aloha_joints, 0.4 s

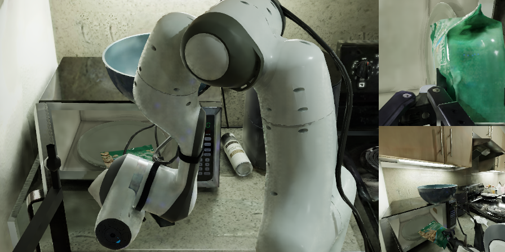R joints 55 12 5 -149 -109 114 68, 408 306 135, 94 -9 -32, -32 -4 -95, 48. Camera -675 237 928, 86 -5 -51, -5 -100 0
[0.952, 0.212, 0.079, -2.601, -1.894, 1.990, 1.192, 0.54]

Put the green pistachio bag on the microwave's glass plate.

[0.828, 0.451, -0.014, -2.307, -2.089, 2.125, 1.207, 0.09]
